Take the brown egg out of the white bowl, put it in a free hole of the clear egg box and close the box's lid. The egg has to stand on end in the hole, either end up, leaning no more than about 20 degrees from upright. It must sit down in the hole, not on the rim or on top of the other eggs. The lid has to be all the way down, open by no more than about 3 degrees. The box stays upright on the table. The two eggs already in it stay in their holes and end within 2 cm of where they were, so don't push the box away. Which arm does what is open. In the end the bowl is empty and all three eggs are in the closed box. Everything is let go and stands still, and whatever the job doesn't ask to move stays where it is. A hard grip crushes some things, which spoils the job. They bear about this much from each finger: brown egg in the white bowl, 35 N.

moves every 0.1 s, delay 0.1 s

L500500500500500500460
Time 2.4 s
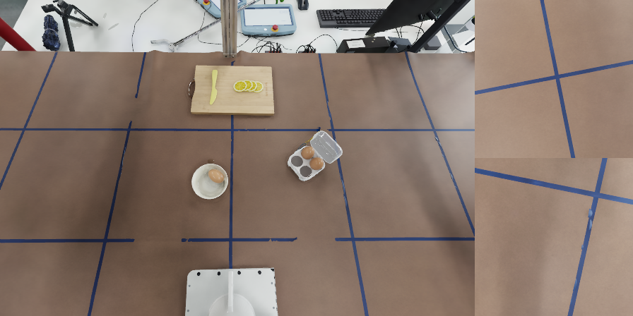C570 R688632299501600496598500519088 L290616312498599512597505477088

L500500500500500500460
L500500500500500500460
hold
L500500500500500500460
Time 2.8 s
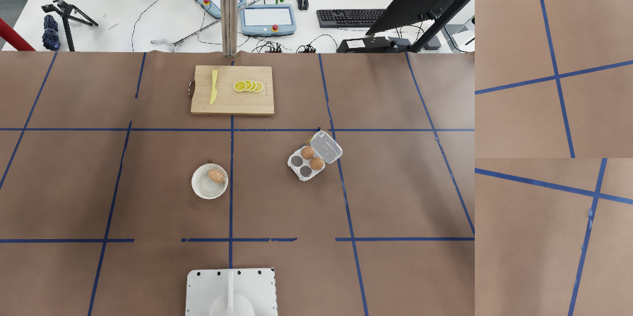C570 R688632299501600496598500519088 L290616312498599512597505477065

L500500500500500500467
L500500500500500500481
L500500500500500500485
L500500500500500500489
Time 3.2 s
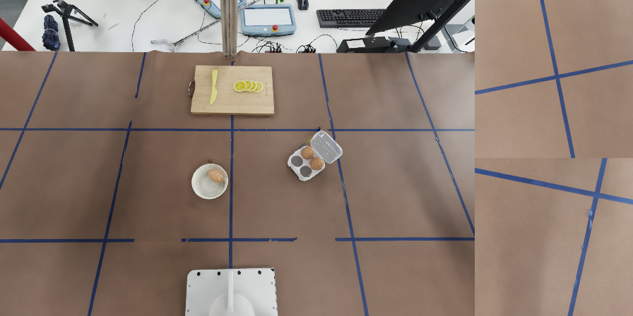C570 R688632299501600496598500519088 L290616312498599512597505477036

hold
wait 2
L506502504
L522507516498502502500
L549516533497505503500
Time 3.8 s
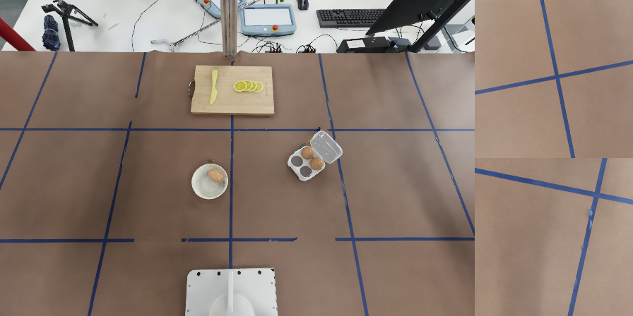C570 R688632299501600496598500519088 L291616312497599511597505477032

L585527551495508506500
L625540563494511507500
L609535552495510506500
L642545551495512506500
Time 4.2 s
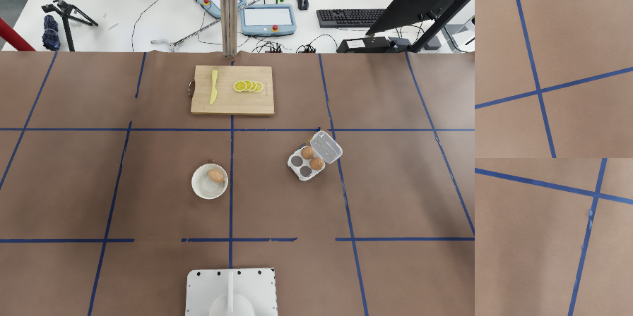C570 R688632299501600496598500519088 L315624326493599507595509469032

L610535534497509504500
L650547530497511504500
L618536520498509502500
L664549511497511502500
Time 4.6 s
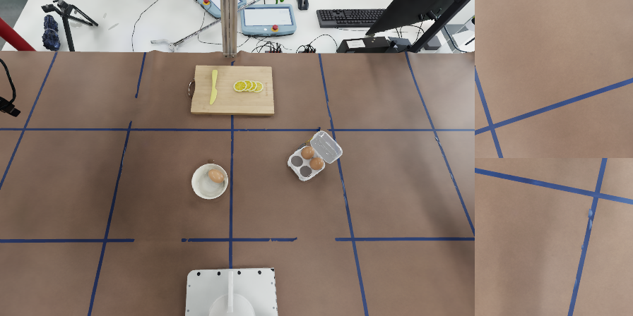C570 R688632299501600496598500519088 L347633334490599505591511461032

L630538505498509501500
L599528501498507501500
L638537488498509500500
L608529487499507500500
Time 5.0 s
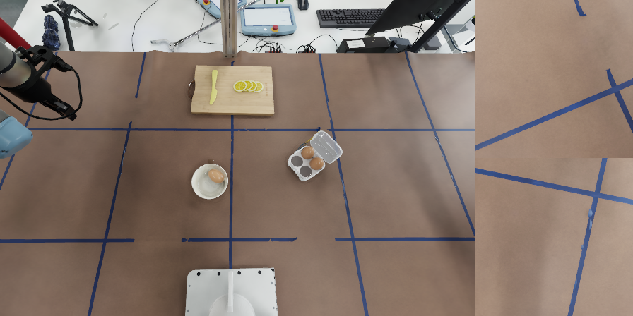C570 R688632299501600496598500519088 L373641335490599504589511455032

L663540468498510499500
L631531471499507499500
L600523476499505499500
L632527456498507497500
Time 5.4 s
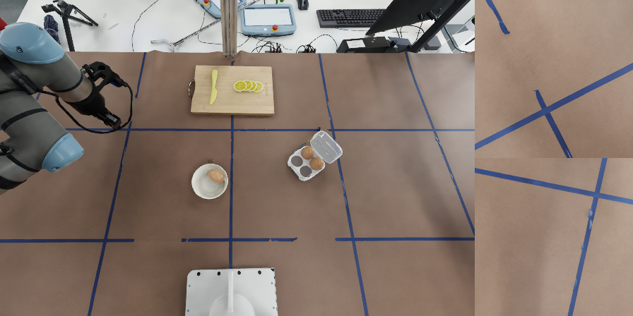C570 R688632299501600496598500519088 L406649329490599504585510449032

L603520463499505497500
L645524438498508496500
L614518448498506496500
L637518428498507495500
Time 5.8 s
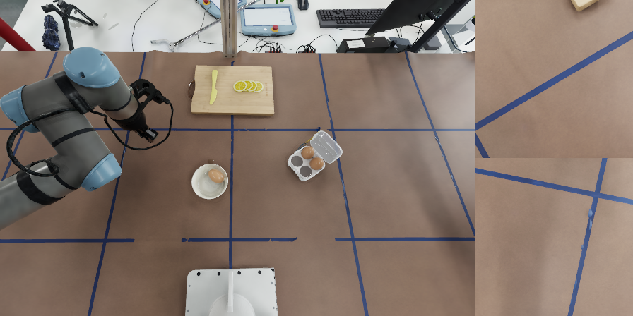C570 R688632299501600496598500519088 L434655318493600503583507444032

L604512443498505496500
L614510431498505495500
L609506429498505495500
L584504443498504496500
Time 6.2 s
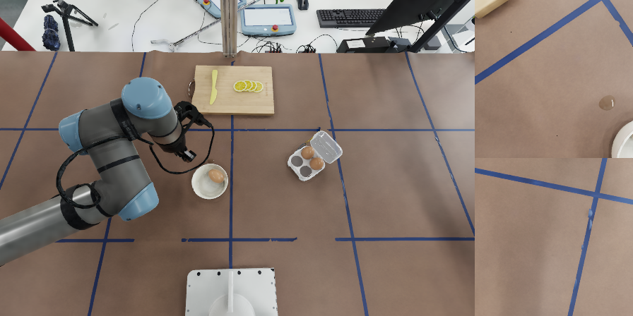C570 R688632299501600496598500519088 L461658303497600502580503441032

L567502453498503497500
L542501469
L525500481
L514500490
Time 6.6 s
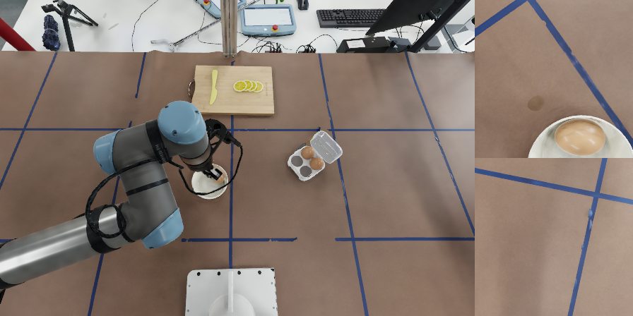C570 R688632299501600496598500519088 L476658292500600500579500439032

L507500495
L504500498
L502500499
hold
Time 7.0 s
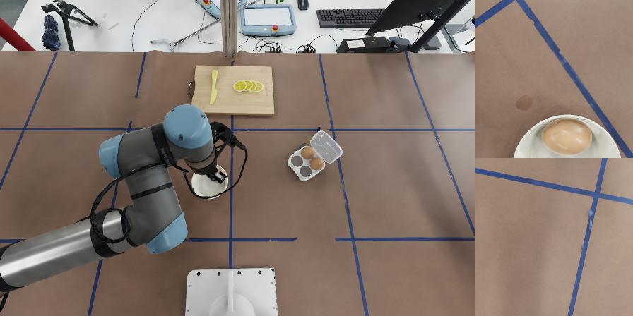C570 R688632299501600496598500519088 L478658291500600500579500439032

hold
hold
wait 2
L501502500500500500539
L502504500500500500539
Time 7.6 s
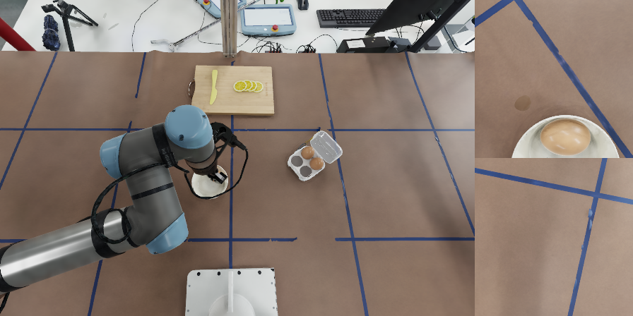C570 R688632299501600496598500519088 L478658291500600500579500439032

L503505500500500500539
L504506499500500500539
L504507499500500500531
L504508499500500500517
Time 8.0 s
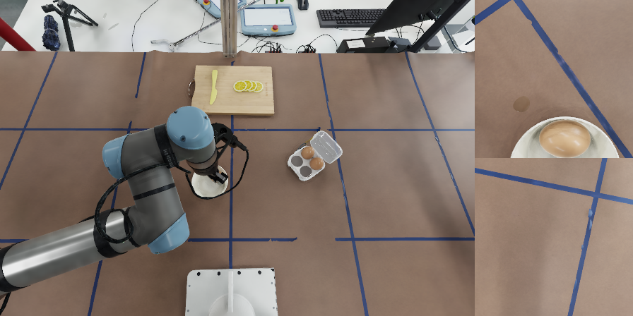C570 R688632299501600496598500519088 L479659291499600500579500439068

L503510500
L503511500
L502511500
L501510500
